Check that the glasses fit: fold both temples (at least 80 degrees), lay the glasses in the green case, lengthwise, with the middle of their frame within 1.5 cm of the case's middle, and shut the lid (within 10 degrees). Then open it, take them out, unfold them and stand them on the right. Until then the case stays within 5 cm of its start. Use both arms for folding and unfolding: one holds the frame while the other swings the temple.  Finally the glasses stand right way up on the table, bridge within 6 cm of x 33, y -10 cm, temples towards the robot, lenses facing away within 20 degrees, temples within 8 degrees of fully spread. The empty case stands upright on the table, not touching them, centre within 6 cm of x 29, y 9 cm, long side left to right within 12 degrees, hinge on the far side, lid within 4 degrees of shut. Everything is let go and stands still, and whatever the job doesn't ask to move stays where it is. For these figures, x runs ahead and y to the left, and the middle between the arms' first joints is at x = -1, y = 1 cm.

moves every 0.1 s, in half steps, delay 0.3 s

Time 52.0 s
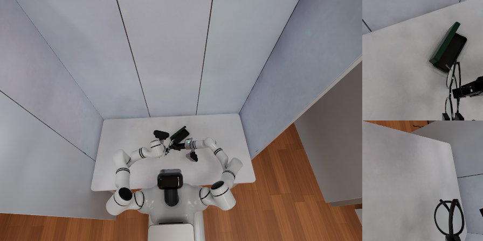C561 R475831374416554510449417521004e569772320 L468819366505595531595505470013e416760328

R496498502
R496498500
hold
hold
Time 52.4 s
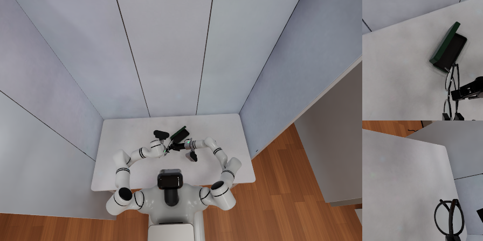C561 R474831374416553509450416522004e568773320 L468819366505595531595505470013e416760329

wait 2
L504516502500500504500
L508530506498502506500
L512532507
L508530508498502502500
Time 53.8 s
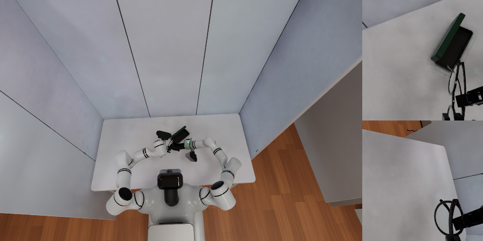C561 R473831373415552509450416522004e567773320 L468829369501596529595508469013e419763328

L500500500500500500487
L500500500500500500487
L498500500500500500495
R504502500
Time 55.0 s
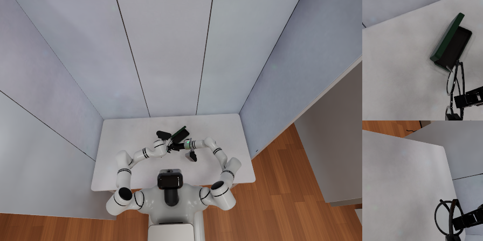C561 R473830373415552509451416523004e568773320 L469829369502596529595508469003e419763327

R529504489500502500509
R524504493
R516504499500502498509
R510502505
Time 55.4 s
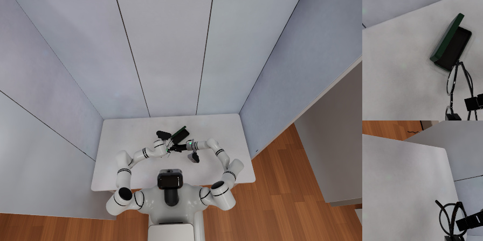C561 R478831370415552509451416523007e571773317 L469829369502596529595507469003e419763327

R508504506
R506504506
R506504506
R506504506
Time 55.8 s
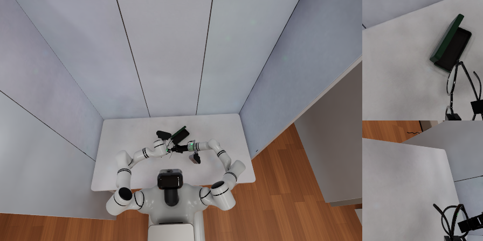C561 R479831369415552509451416523008e573773316 L469829369502596529595507469003e418763327

R506504506
R506504506
R506504506
R506504504
R506504504
R506504504
R506502506
R508502504502502500514
R510500503502502500508
R512486497502508502500 L506500500
R511470489504510506500 L510498503
R505470490503512484500 L510500503502500492498
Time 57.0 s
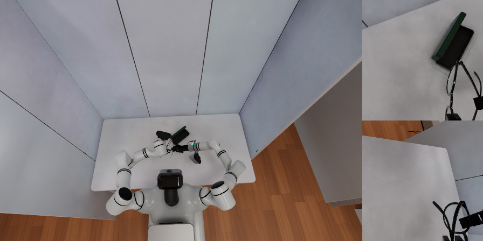C561 R482831371416553511450416523017e575772314 L467830368500596529595509469003e418763327

R494470500498516464500 L508502500503500488498
R475468511502506456500 L502502500503500490498
R481484513506500468500
R471488515504498464500
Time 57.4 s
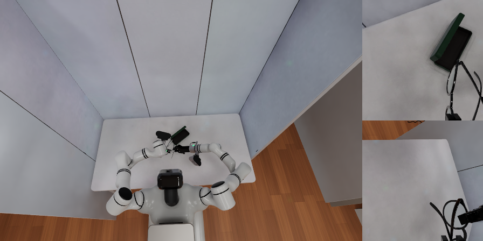C561 R483827369424563518444423532016e579767316 L469830368505595530595505469003e417764327

R474506505494504462500 L504496502
R460492506499496472500 L504496502
R478504493497496486500e455496526
R485500489e482508505
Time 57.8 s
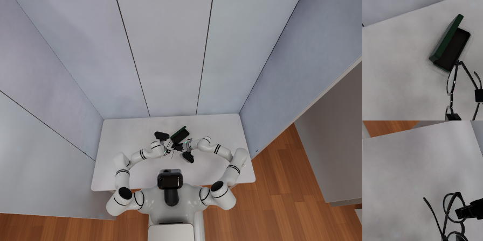C561 R479825374445581521427441536016e574754330 L468830368506595530595503469003e415765325

R493504488
R493502488
R493500488
R493500488
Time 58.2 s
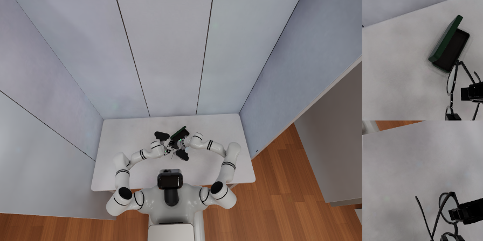C561 R477826374451585521423447536016e567752335 L469830368507595530595503469003e415765325

R495500490
R496500494
R498500496
hold
hold
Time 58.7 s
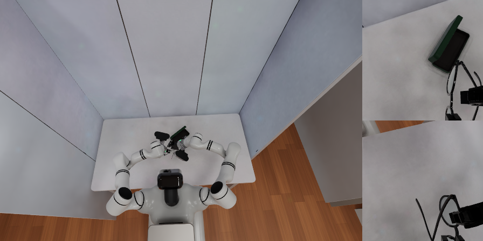C561 R477826373450585520423447536016e567752335 L469830369507595530595503469003e415765325

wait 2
R498502500500502498483
R498504500500502498483
R494514500502502496494
R496526500502504494500
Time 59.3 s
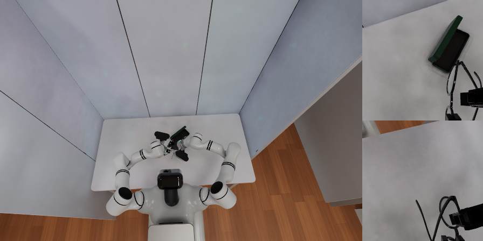C561 R477826373451585520423447537006e566752335 L469830369507595530595503469003e415765325

R510522495
R528516491
R548510494502502502500
R560506501504502504500
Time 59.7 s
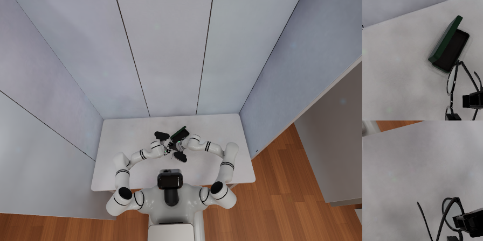C561 R476830372453586521423448537000e566753334 L469830369507595530595503469003e415765325

R561504527506504508500
R552500549507504514500
R539498552503504510500
R530500542500506506500
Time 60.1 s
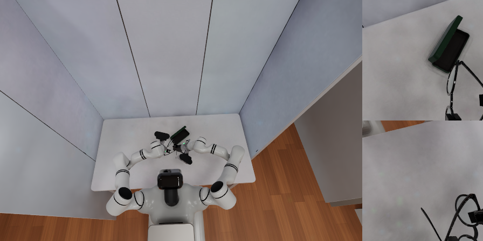C561 R486831372449583523424444534000e574755330 L469830369507595530595503469003e415765325

R511496523e500508496
R506500506
R485506471
R471506446
